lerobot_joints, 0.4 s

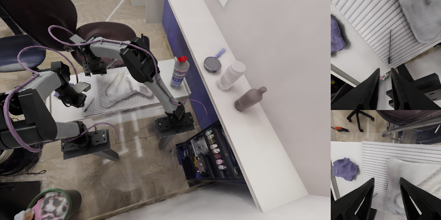R joints 46 132 109 -52 -1 40, 350 145 77, 18 21 -96, 13 -97 -19, 52. L joints 2 74 37 -52 0 36, 185 236 66, 2 0 -100, -56 -83 -1, 22. Camera -209 -23 780, 35 -21 -91, -25 -96 13
{"right_j1.pos": 46.4, "right_j2.pos": 131.9, "right_j3.pos": 109.5, "right_j4.pos": -51.6, "right_j5.pos": -0.7, "right_j6.pos": 40.3, "right_grip.pos": 58, "left_j1.pos": 2.2, "left_j2.pos": 73.8, "left_j3.pos": 37.4, "left_j4.pos": -52.3, "left_j5.pos": 0.1, "left_j6.pos": 36.1, "left_grip.pos": 25}

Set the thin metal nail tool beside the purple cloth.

{"right_j1.pos": 46.7, "right_j2.pos": 132.9, "right_j3.pos": 110.6, "right_j4.pos": -52.2, "right_j5.pos": -1.2, "right_j6.pos": 40.8, "right_grip.pos": 56, "left_j1.pos": 1.7, "left_j2.pos": 73.8, "left_j3.pos": 36.9, "left_j4.pos": -53.4, "left_j5.pos": -0.3, "left_j6.pos": 36.4, "left_grip.pos": 25}
